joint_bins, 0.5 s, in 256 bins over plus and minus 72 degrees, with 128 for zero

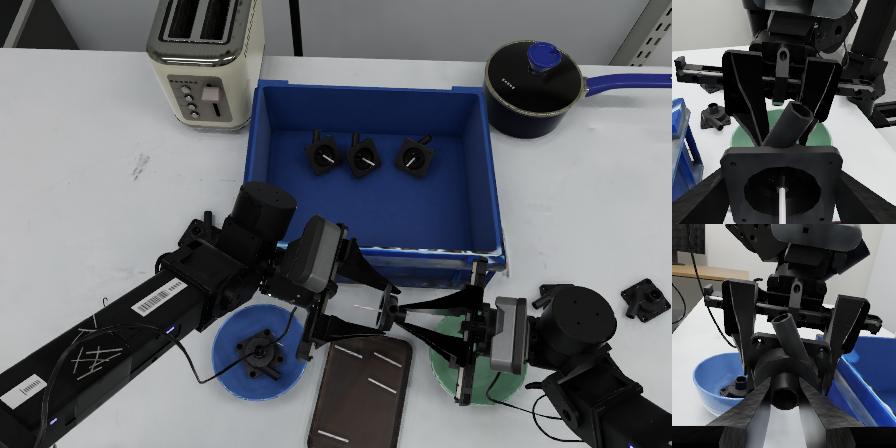R joints 26 68 24 40 -53 -14, 226 -47 159, 18 98 -3, 98 -18 13, 17. L joints -29 91 58 -13 66 43, 233 -17 161, -22 -93 -29, -97 23 1, 54. Camera 41 32 776, 44 1 -90, 3 -100 0

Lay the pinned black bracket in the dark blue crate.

128 128 128 128 128 128 116 128 128 128 128 128 128 37
